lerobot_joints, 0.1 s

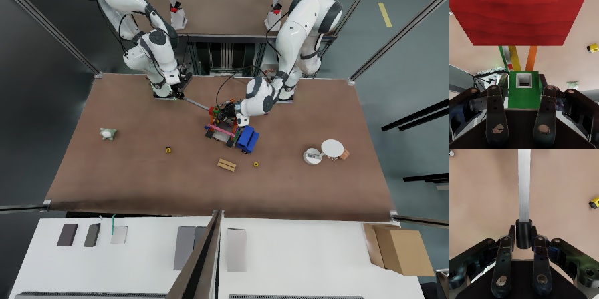R joints 40 -34 4 -151 -1 119 -20, 267 -271 288, 5 -1 -100, 90 -43 5, 24. L joints -60 13 20 -111 -62 121 -71, 389 -14 280, -29 -63 -72, 91 -41 0, 40. Camera 877 25 1053, -31 0 -95, -2 100 0
{"right_j1.pos": 40.4, "right_j2.pos": -34.0, "right_j3.pos": 4.0, "right_j4.pos": -150.8, "right_j5.pos": -0.5, "right_j6.pos": 119.4, "right_j7.pos": -19.6, "right_grip.pos": 29, "left_j1.pos": -59.9, "left_j2.pos": 13.4, "left_j3.pos": 20.4, "left_j4.pos": -111.1, "left_j5.pos": -61.6, "left_j6.pos": 121.5, "left_j7.pos": -71.5, "left_grip.pos": 47}

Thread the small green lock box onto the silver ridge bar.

{"right_j1.pos": 40.4, "right_j2.pos": -36.1, "right_j3.pos": 3.2, "right_j4.pos": -152.5, "right_j5.pos": -0.6, "right_j6.pos": 119.1, "right_j7.pos": -20.4, "right_grip.pos": 0, "left_j1.pos": -59.9, "left_j2.pos": 13.4, "left_j3.pos": 20.4, "left_j4.pos": -111.1, "left_j5.pos": -61.6, "left_j6.pos": 121.5, "left_j7.pos": -71.5, "left_grip.pos": 0}
